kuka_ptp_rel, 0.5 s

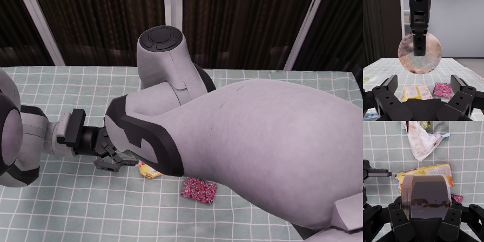R joints 5 5 22 -133 -3 138 -17, 464 -20 164, 1 0 -100, 2 -100 0, 58. L joints -10 36 17 -129 -88 80 118, 455 54 118, 0 -100 -2, -100 0 1, 85. Camera 84 -80 887, 50 3 -86, 7 -100 0

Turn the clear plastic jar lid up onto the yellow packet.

R: GRIP(18.4)
L: PTP_REL {A1 -0.01, A2 -0.20, A3 -0.04, A4 -0.11, A5 -0.02, A6 0.34, A7 -0.30}
